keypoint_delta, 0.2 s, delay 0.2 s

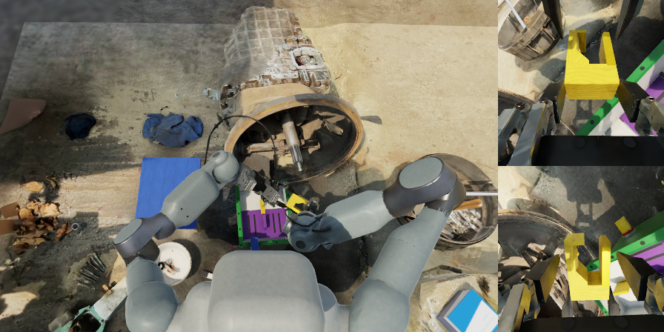R 186 1320 370, 13 87 47, -52 46 -71, 66. L 142 1334 411, 79 57 -20, -52 46 -72, 52. Camera 1583, -1 93 38, 100 1 0

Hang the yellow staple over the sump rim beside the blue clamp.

R495477487501497505497501498 L489490496516491535477524471
